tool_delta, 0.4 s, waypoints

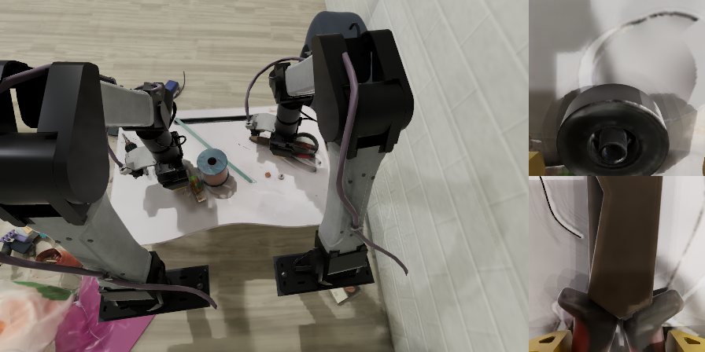R 93 636 391, 1 100 0, 20 0 98, 44. L -192 615 295, 0 100 2, -33 -2 94, 77. Camera 650, 6 91 41, 100 -7 0

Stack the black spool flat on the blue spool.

R500500500500501500456 L502494518504501499501
